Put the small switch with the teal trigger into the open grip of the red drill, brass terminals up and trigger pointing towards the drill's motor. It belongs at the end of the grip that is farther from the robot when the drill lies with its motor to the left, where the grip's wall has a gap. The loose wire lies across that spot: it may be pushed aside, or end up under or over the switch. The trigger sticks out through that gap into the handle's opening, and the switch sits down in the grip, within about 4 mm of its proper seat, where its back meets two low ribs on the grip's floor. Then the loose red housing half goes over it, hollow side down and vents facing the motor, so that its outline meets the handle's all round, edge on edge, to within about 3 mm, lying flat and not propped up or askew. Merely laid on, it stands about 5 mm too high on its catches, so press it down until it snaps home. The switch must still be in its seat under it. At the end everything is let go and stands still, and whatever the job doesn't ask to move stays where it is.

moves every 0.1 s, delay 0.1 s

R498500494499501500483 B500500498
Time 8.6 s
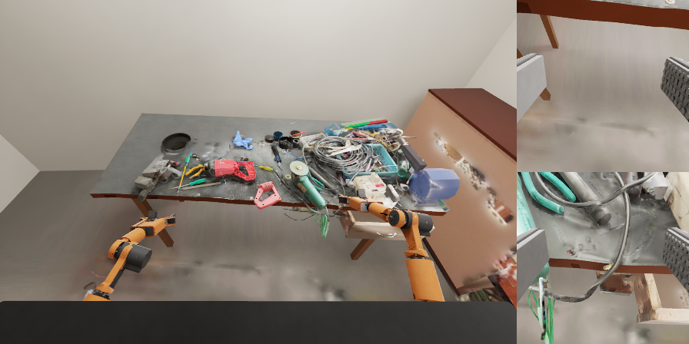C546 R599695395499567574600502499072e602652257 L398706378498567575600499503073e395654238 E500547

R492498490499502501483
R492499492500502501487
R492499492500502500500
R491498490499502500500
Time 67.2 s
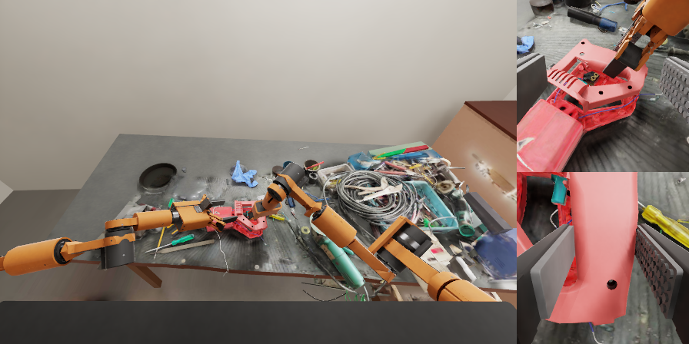C547 R501682365488593536596501528040e575627301 L476653354567556549559500419071e349615286 E500547

hold
R498501499500499500490
R497503499
R497503499
R497503499
R497503498
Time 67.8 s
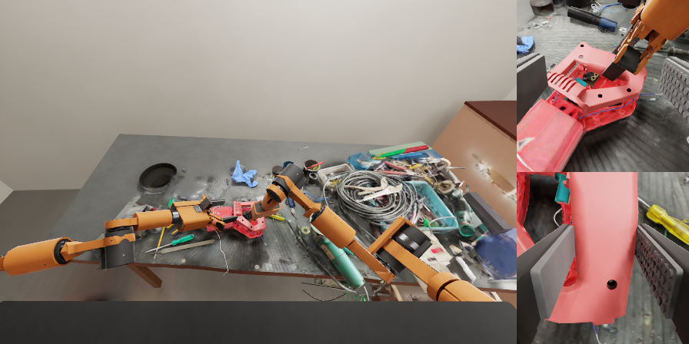C547 R499683365488593536596501529040e575627300 L476653354567556549559500419071e349615286 E500547

R497503498
R497503499
R498502499501499501490
R498502499
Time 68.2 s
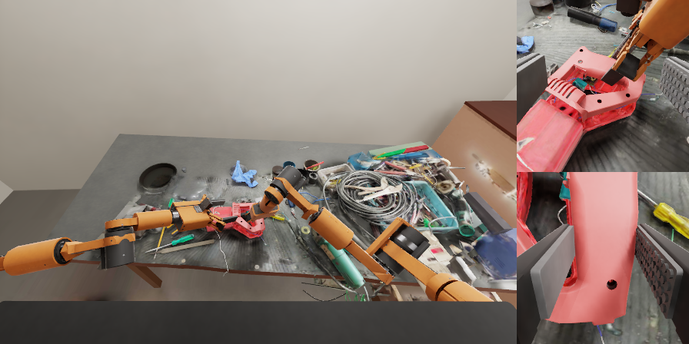C547 R498684364487592536596502530040e574627300 L476653354567556549559500419071e349615286 E500547

R498504499
R498504499
R499503499
R499503499
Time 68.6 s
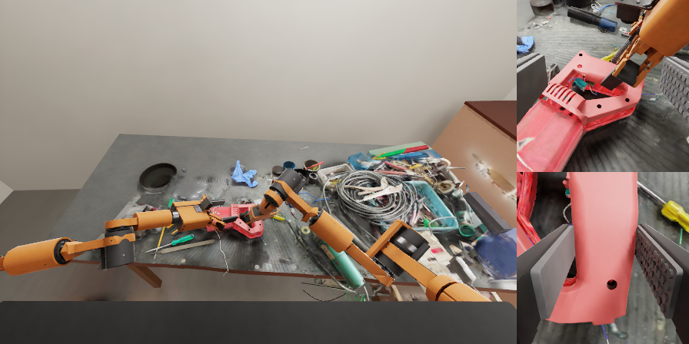C547 R497686364487592536595502530040e574628299 L476653354567556549559500419071e349615286 E500547

R498504499
R498502500
hold
hold
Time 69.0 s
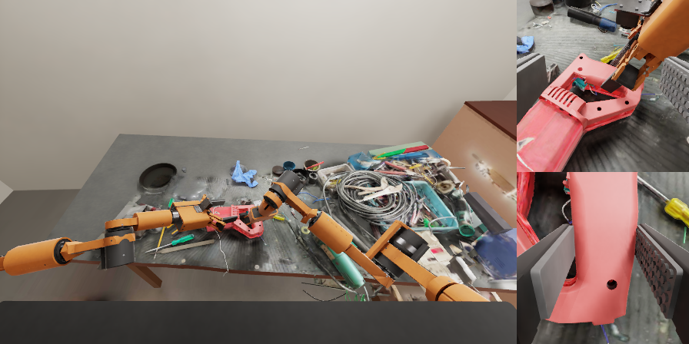C547 R497687364487592536595502530040e574628298 L476653354567556549559500419071e349615286 E500547

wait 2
R500502499499501499490
R499504499
R499502499
R500501500
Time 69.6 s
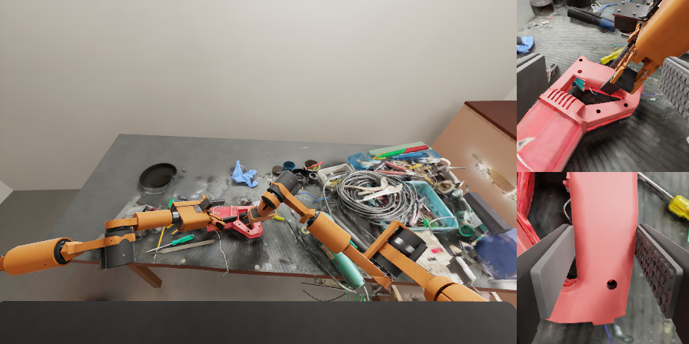C547 R496688364488593536596501529040e573628298 L476653354567556549559500419071e349615286 E500547

R500502500
R500502500500501500490
R500502500499501499490
R500502500
